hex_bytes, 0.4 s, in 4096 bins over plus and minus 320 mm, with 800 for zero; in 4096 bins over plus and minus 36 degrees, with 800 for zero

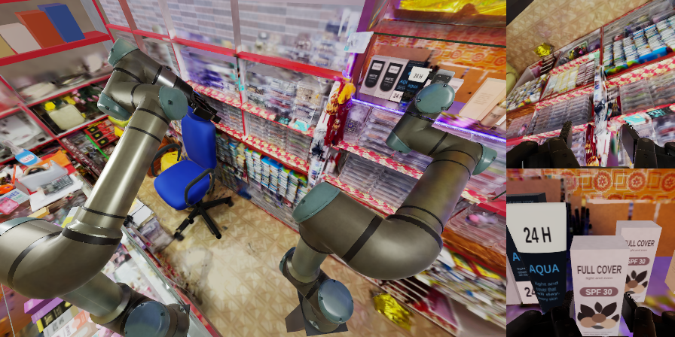R 637 385 679, 59 41 70, 77 0 -64, 53. L -148 381 607, 66 73 18, -33 8 94, 57. Camera 980, -2 74 67, 100 3 0

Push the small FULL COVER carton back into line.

7E38007F48088067F3643800800800800800800587
